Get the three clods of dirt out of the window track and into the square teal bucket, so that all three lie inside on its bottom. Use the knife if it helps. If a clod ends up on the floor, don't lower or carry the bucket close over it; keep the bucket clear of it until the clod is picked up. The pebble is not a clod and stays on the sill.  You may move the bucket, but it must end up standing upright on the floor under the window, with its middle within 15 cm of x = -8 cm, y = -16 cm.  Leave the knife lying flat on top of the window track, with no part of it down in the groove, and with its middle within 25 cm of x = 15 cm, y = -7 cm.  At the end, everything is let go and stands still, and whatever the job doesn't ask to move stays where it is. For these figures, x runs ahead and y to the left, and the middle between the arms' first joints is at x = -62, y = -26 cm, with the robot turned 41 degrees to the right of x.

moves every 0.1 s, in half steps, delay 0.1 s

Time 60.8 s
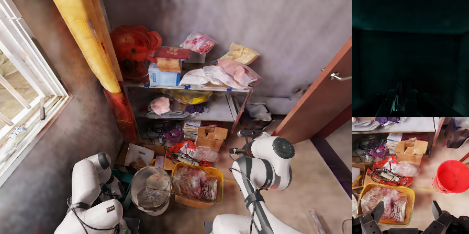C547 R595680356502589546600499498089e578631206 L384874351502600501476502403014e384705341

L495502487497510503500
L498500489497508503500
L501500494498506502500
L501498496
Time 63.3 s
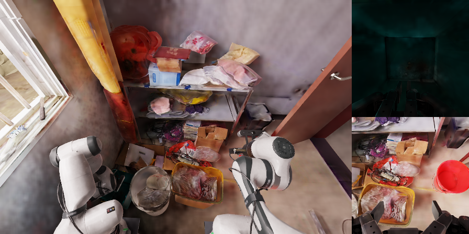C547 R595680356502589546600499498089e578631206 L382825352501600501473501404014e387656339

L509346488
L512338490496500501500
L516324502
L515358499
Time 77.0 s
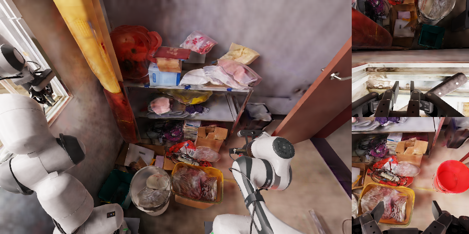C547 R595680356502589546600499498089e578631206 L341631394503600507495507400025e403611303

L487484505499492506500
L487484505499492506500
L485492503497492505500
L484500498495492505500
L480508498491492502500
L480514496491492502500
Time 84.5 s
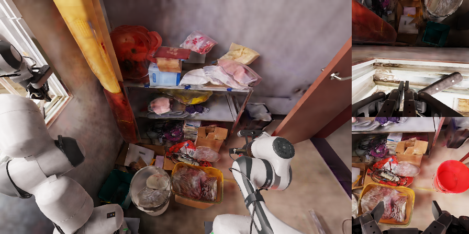C547 R595680356502589546600499498089e578631206 L346624394495599513501513401007e407608296

L588510462508496512493
L586528455507496514493
L590542454509496514493
L575544459506498511493
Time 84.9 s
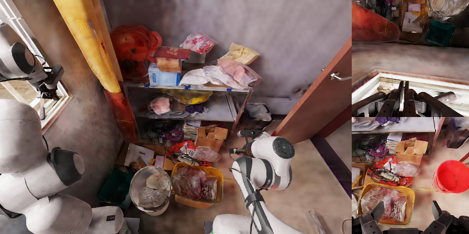C547 R595680356502589546600499498089e578631206 L356624392489598517503517402007e413604284

L565562455502502509493
L550580452498504508493
L543594452496506507493
L534584458497506505493
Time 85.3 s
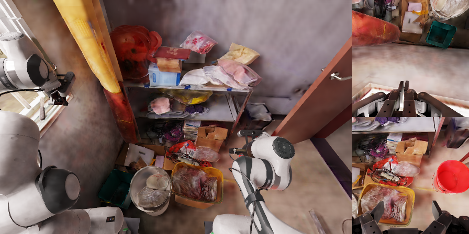C547 R595680356502589546600499498089e578631206 L366631388486597517502518402007e417602271

L536586459495508505493
L534588458497508505493
L536594457496508507493
L531580462497508505493
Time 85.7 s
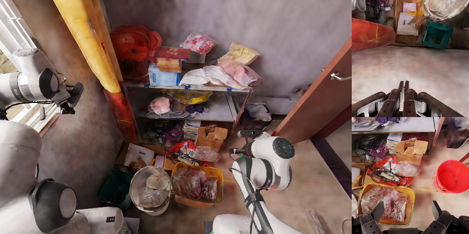C547 R595680356502589546600499498089e578631206 L371642384486598516499516401007e418603263

L531582460497508505493
L532584458496508507493
L534590456496508507493
L531578462496508507493
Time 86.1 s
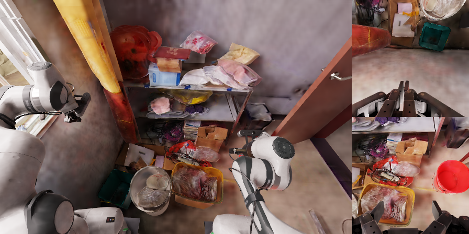C547 R595680356502589546600499498089e578631206 L375654380485598514496513401007e419604257

L531580462497508505493
L531584462497508505493
L531590460496508507493
L526578465498508508493
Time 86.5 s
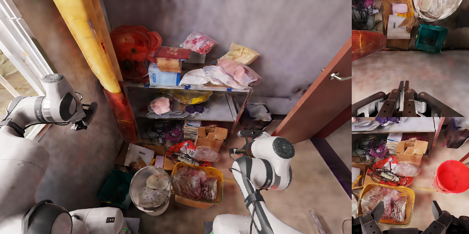C547 R595680356502589546600499498089e578631206 L380665377484598512493511401007e420605252

L524582466499508506493
L522586466497508505493
L522594464497508505493
L519580469497508505493
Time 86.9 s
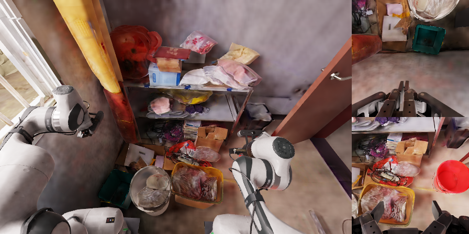C547 R595680356502589546600499498089e578631206 L384678373484598510490508401007e420605248

L518584473497508503493
L514586474498508500493
L512596474496508499493
L510582475497506497493
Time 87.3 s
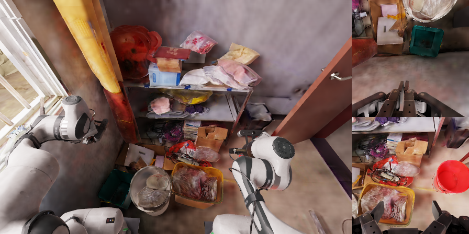C547 R595680356502589546600499498089e578631206 L386688371484598509488507401007e420606248

L505586477497506497493
L502590482497508497493
L502600484497508495493
L499588487495508497493
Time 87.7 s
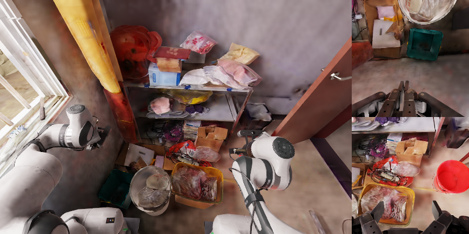C547 R595680356502589546600499498089e578631206 L388702368487599508487506401007e420605249

L499592487495510497493
L498596489495512497493
L498604489493514496493
L496590489493512496493
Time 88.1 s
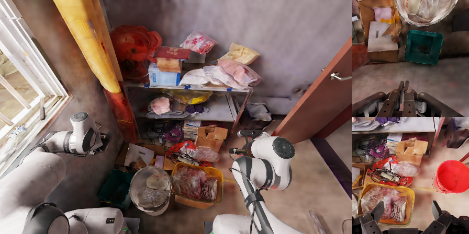C547 R595680356502589546600499498089e578631206 L388712367489599506486505401007e418604253

L496592489493512496493
L496596489493512494493
L499604487493514494493
L499590487495512495493
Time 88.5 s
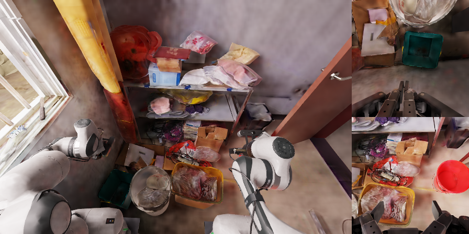C547 R595680356502589546600499498089e578631206 L388725366492600504484503401007e417603260

L501594488493512494493
L501596488493512494493
L501604488493512492493
L503592488493510492493
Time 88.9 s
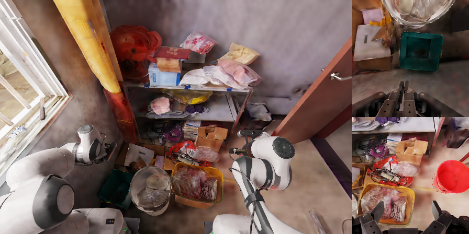C547 R595680356502589546600499498089e578631206 L387737365493600502481501402007e415603269

L501594488495510493493
L501598488495508495493
L501604488497508495493
L499592485497508495493
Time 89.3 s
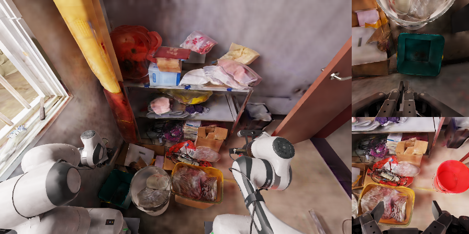C547 R595680356502589546600499498089e578631206 L388749364496600501480500402007e415603281

L497596485497508495493
L495598485497508497493
L493604484498508498493
L493590484496508499493
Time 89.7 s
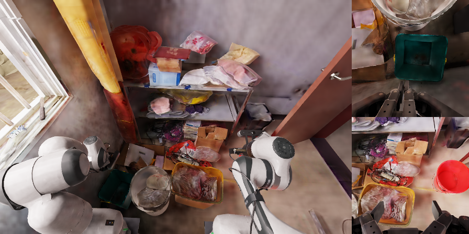C547 R595680356502589546600499498089e578631206 L388763363498600501479501402007e414607296

L493596484496510499493
L493598486498510500493
L488604487498508500493
L486592489498508500493
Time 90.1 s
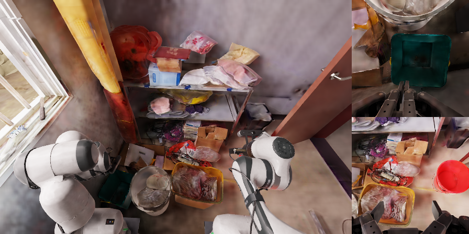C547 R595680356502589546600499498089e578631206 L388774361498600501477501403007e414611307

L484596488496508499493
L486598491498508498493
L486606491498506498493
L488592489498506498493
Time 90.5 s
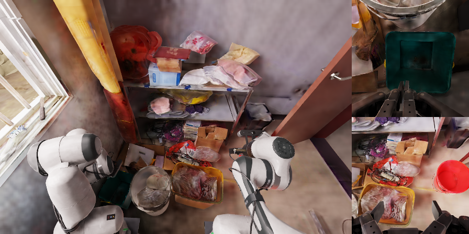C547 R595680356502589546600499498089e578631206 L387786360499600500475500403007e408619319

L490596490498506498493
L492600492498506498493
L491606494500508498493
L491592494500508498493
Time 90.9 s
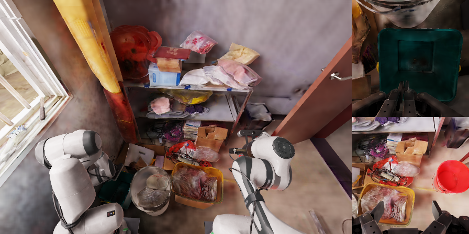C547 R595680356502589546600499498089e578631206 L386799359500600500475500403007e402629328

L493596494500508498493
L493600494500506498493
L495606495500506500493
L495592495500506500493
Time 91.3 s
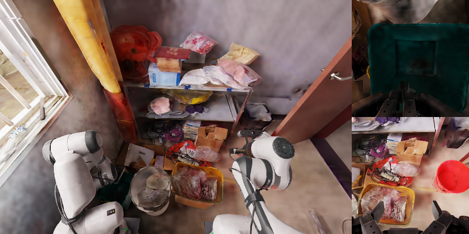C547 R595680356502589546600499498089e578631206 L386811359500600500475500403007e396641336

L497596497500506500493
L497600497
L496606499
L495592497
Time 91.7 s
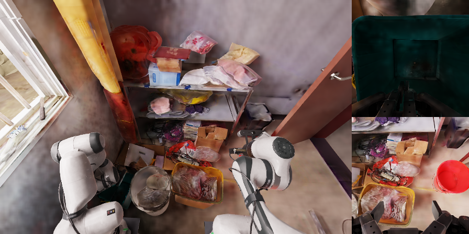C547 R595680356502589546600499498089e578631206 L386824359500600499473499404007e394654341

L495596497
L493600496
L493606496
L493592496
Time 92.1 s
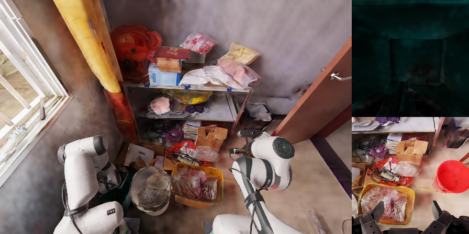C547 R595680356502589546600499498089e578631206 L387836359500600499473499404007e392666345

L493596496
L491598496
L489604495
L489590495
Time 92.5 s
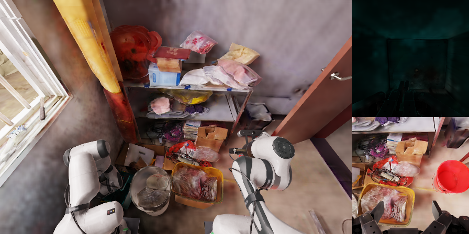C547 R595680356502589546600499498089e578631206 L387849359501600499473499404007e391679346

L487592493
L489588494
L489582495
L489574495
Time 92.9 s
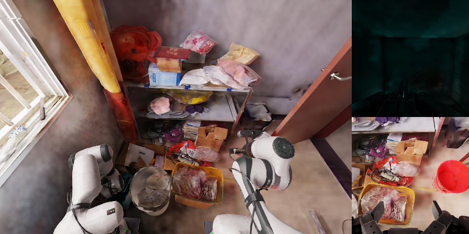C547 R595680356502589546600499498089e578631206 L387860359501600499473500404007e390690346

L489564495
L489554494
L489538494
L490532492
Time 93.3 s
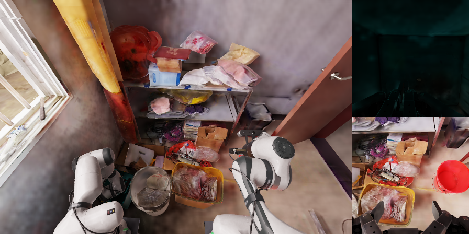C547 R595680356502589546600499498089e578631206 L387867359501600500473500404007e391697345

L490528492
L492528490
L492528488
L492530488
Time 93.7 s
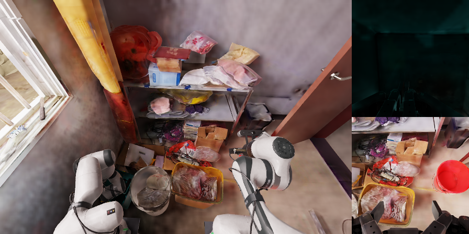C547 R595680356502589546600499498089e578631206 L386870360500600501474501404007e391701345

L493528486
L493522486498504500514
L493516486496504499508
L493510486496502499508
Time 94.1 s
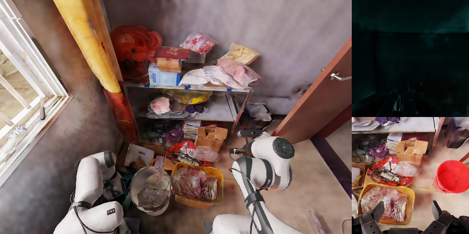C547 R595680356502589546600499498089e578631206 L387873360500600501473501404015e391703344

L493508486
L493508486
L493508484
L493508484
L494508482
L494508482
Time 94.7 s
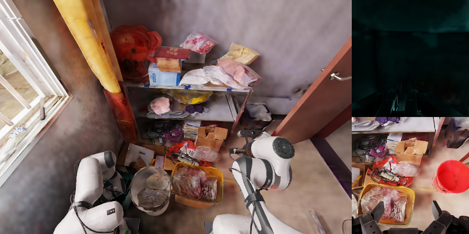C547 R595680356502589546600499498089e578631206 L386873360500600501473501404014e391703344

L495506485
L496506489
L498504489
L498504489
L498504489
L498504489
L498504489
L498504491
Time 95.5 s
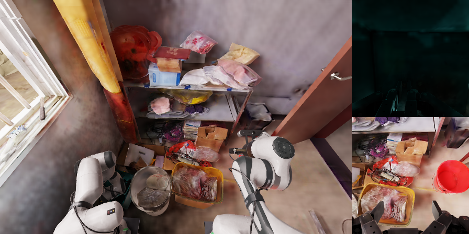C547 R595680356502589546600499498089e578631206 L386873359501600500473500404014e391703344

L497502493
hold
hold
hold
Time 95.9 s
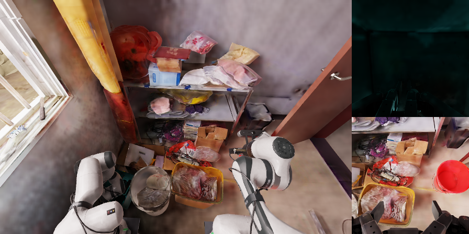C547 R595680356502589546600499498089e578631206 L386874358501600500472500404014e391701345

hold
L500452500
L500402500
L498352500
L498314498
L502342492
L505334485
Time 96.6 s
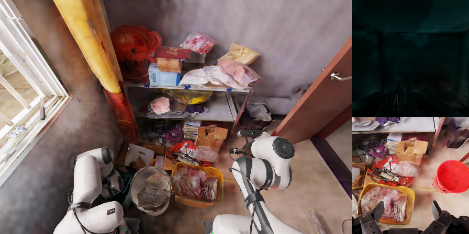C547 R595680356502589546600499498089e578631206 L385858361500600500473501404014e390689346

L509330479
L509318477
L507354479
L507344479
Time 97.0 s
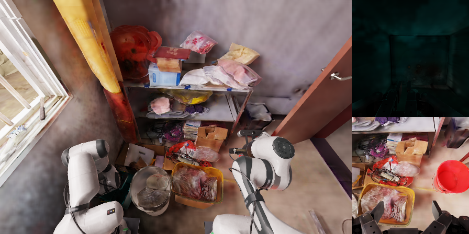C547 R595680356502589546600499498089e578631206 L384838361500600501473501404014e390669345

L509336477
L511320480
L511354480
L510344482
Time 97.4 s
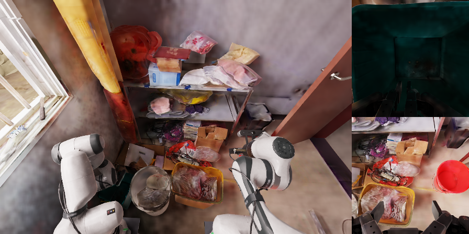C547 R595680356502589546600499498089e578631206 L384820361501600501473501404014e393650339

L512336482
L515322487500500502500
L513356488
L517348489499498504500
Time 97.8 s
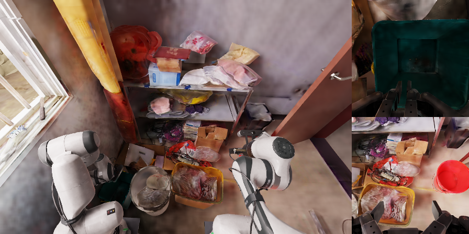C547 R595680356502589546600499498089e578631206 L384801362501600500473501404014e398632329

L521342488
L522326493499498504500
L522360493
L522352493502498502500
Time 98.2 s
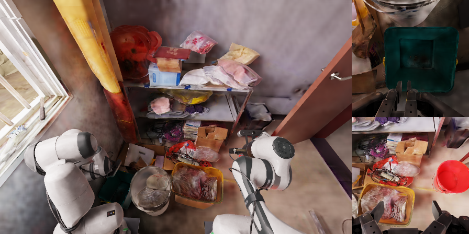C547 R595680356502589546600499498089e578631206 L384782363499600499475499403014e406617315

L523346491502498502500
L522332495502496502500
L523318499
L522360493
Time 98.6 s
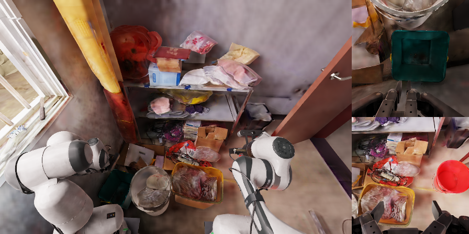C547 R595680356502589546600499498089e578631206 L385761365497600498477498403014e412607296

L522360493505498503500
L522360493507496506500
L521346497508496508500
L522330503510496510500
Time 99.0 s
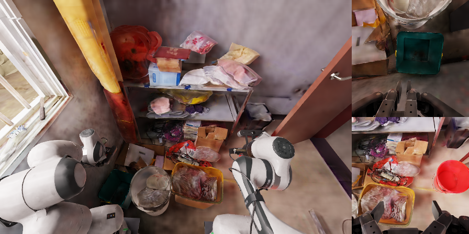C547 R595680356502589546600499498089e578631206 L385742365495600500480499402014e418603276

L519320506512496511500
L519318508512496511500
L519320508512496511500
L519324508510496510500
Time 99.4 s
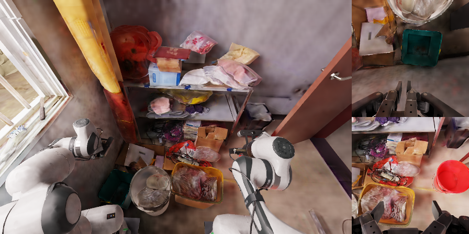C547 R595680356502589546600499498089e578631206 L385716367489599505484503401014e423603259

L516328512510496510500
L513332515510496510500
L503336521508496508500
L496338528509496506500
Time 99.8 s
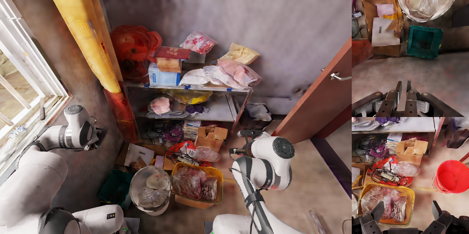C547 R595680356502589546600499498089e578631206 L383687369483598510489508401014e426606248

L484342535510496502500
L476346542511498498500
L464352549510498494493
L455356556510498492493
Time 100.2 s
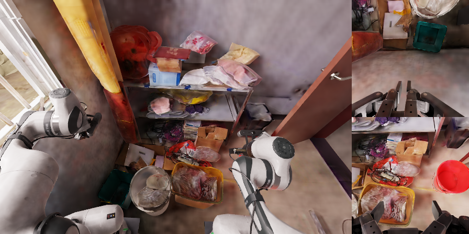C547 R595680356502589546600499498089e578631206 L379666372481597515493514401013e426606247

L453360563508500490492
L454362570509504488500
L457362574509506488495
L458358579509506488500
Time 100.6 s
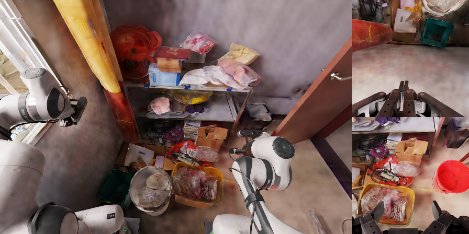C547 R595680356502589546600499498089e578631206 L369645378482596521499521402005e423604254

L450370589511508486495
L439380599516510485500
L434420602520514484500
L434456602524516485500
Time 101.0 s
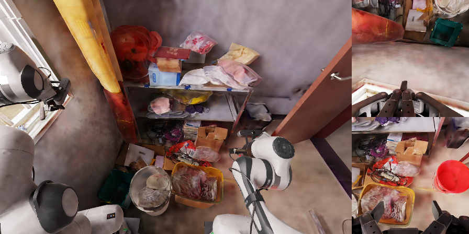C547 R595680356502589546600499498089e578631206 L358627387487595528503529404000e418603265

L440480597526518485500
L455488584523516489500
L460490577523516491500
L468488569522516495500
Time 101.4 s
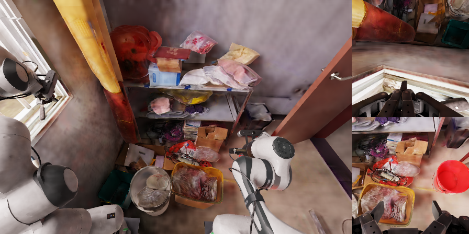C547 R595680356502589546600499498089e578631206 L348626396494593537503537407000e414603274

L473488566522514495500
L477488558519514496500
L482488553517514498500
L487488548515512499500
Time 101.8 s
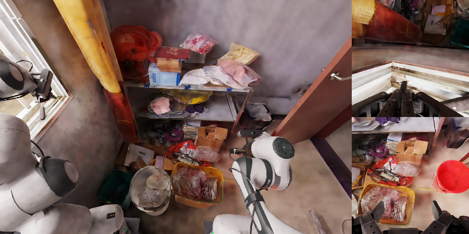C547 R595680356502589546600499498089e578631206 L343627401497590543503543410000e412603278

L490488545515512499500
L492488543515512499500
L491488541515512499500
L491490541515512499500
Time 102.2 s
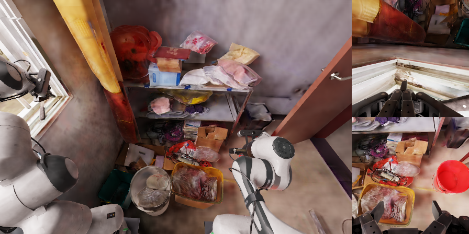C547 R595680356502589546600499498089e578631206 L341627403499589546502546411000e411603280

L494490538512510501500
L499490534510510500500
L501488531510510500500
L504486529510510502500
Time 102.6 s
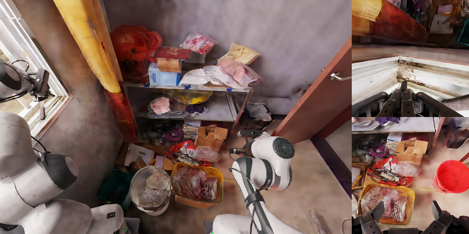C547 R595680356502589546600499498089e578631206 L339627404500588548503548412000e411604281

L504486528510510502500
L507488526508510502500
L507488526508510502500
L507488526508510502500
L507490526508510502500
L507490526508510502500
L507490526508510502500
L507490526508510502500
L507490526508510502500
L505492522506508501500
